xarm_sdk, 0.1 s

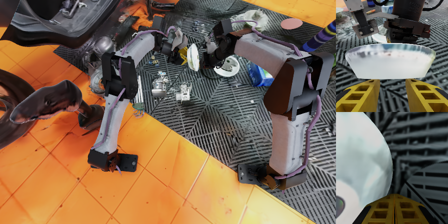R 512 -68 11, 22 37 -90, 27 -91 -31, 0. L 526 23 62, -5 -92 -39, -100 5 -1, 35. Camera 73 59 560, 29 6 -95, 8 -100 -4
right.set_servo_cartesian([511.8, -68.2, 10.9, -161.3, -17.6, 10.5])
right.set_gripper_position(0)
left.set_servo_cartesian([526.2, 23.2, 61.7, -178.2, -66.8, -94.8])
left.set_gripper_position(318)

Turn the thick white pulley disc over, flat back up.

right.set_servo_cartesian([521.0, -77.4, 13.7, -160.4, -19.1, 9.8])
left.set_servo_cartesian([527.1, 26.9, 66.5, -183.8, -73.8, -90.0])
left.set_gripper_position(302)
